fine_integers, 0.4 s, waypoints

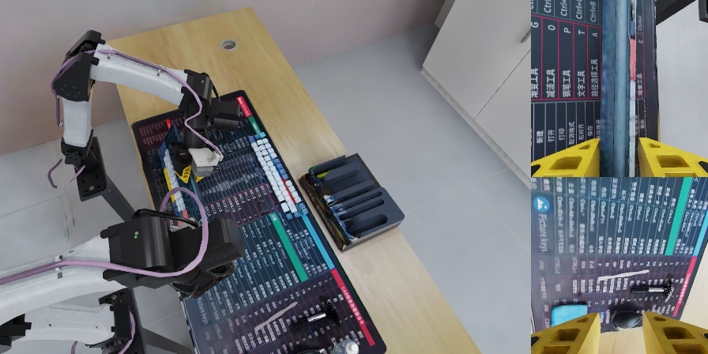R 249 -267 231, 29 4 -96, 94 15 29, 26. L 265 29 115, -40 -49 -78, -89 0 45, 22. Camera 258 -460 884, 21 46 -86, 92 -40 1
24859,-26655,23119,19036,22243,3346,2648,26506,2937,11516,18493,-16312,339,2203

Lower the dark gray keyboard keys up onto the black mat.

24860,-26652,23121,19038,22254,3376,2714,28924,2785,8983,16863,-11892,-148,2138
